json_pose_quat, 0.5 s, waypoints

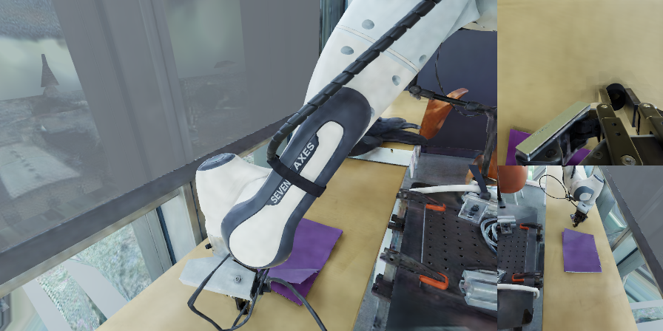R 582 322 19, -6 1 -100, 95 29 -5, 20. Camera 316 579 517, 59 -70 -40, -79 -61 -9
{"arm": {"position": [0.582, 0.322, 0.019], "rotation": [0.027, -0.595, -0.803, 0.012], "gripper": 0.020}}

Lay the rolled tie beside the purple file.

{"arm": {"position": [0.578, 0.323, 0.017], "rotation": [0.029, -0.599, -0.800, 0.025], "gripper": 0.000}}
